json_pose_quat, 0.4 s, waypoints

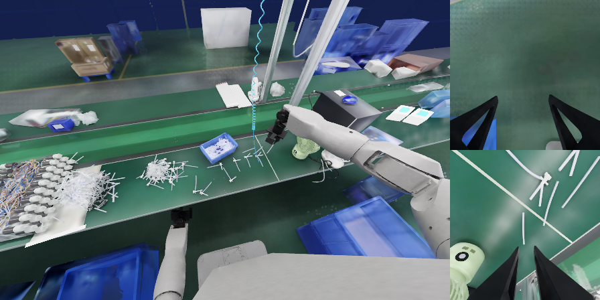R 644 -354 71, 0 1 -100, 76 64 1, 26. L 461 294 -320, 64 8 -76, -7 -98 -17, 89. Base. Head -12 53. Camera 169 47 710, 59 -12 -80, -20 -98 0
{"right": {"position": [0.644, -0.354, 0.071], "rotation": [0.000, 0.422, 0.907, 0.005], "gripper": 0.026}, "left": {"position": [0.461, 0.294, -0.320], "rotation": [0.067, -0.937, 0.062, -0.338], "gripper": 0.089}, "base": [0.000, 0.000, 0.000], "head": [-0.206, 0.924]}

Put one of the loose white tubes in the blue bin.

{"right": {"position": [0.640, -0.358, 0.062], "rotation": [-0.004, 0.414, 0.910, -0.001]}}
